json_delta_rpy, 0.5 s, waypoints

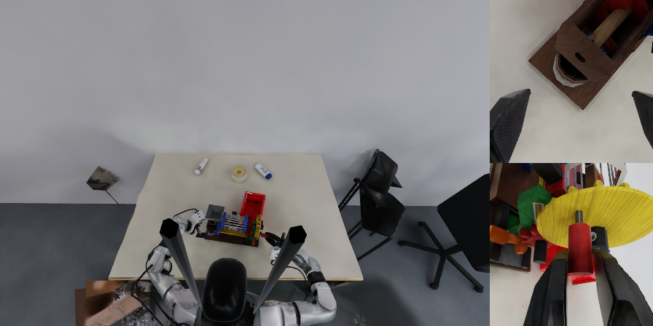R 306 -139 143, 59 78 -23, 51 -12 85, 16. L 347 176 80, 24 -52 -82, -80 -58 13, 81. Camera -49 -47 1061, 65 3 -76, 6 -100 1

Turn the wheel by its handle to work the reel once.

{"right": {"position": {"x": 4.3, "y": -3.0, "z": 14.4}, "rotation": {"roll": -0.1, "pitch": 0.1, "yaw": -0.1}, "grip": 0.00}, "left": {"position": {"x": -0.1, "y": 0.2, "z": -0.1}, "grip": 1.00}}
